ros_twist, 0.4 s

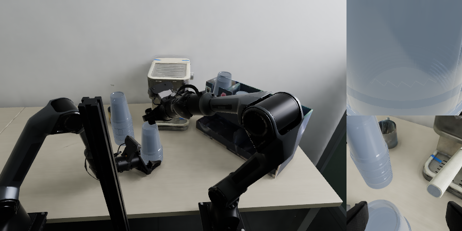R 304 -115 218, 71 38 -60, 46 -89 -1, 79. L 289 -76 15, 57 -74 -36, -79 -61 0, 89. Camera -363 -133 664, 82 -5 -56, -6 -100 0

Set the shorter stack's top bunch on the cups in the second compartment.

right_twist: {linear: {x: -0.018, y: 0.040, z: -0.103}, angular: {x: 0.02, y: 0.01, z: 0.16}}
right_gripper: {position: 0.080}
left_twist: {linear: {x: 0.000, y: 0.000, z: 0.000}, angular: {x: 0.00, y: 0.00, z: 0.00}}
left_gripper: {position: 0.049}
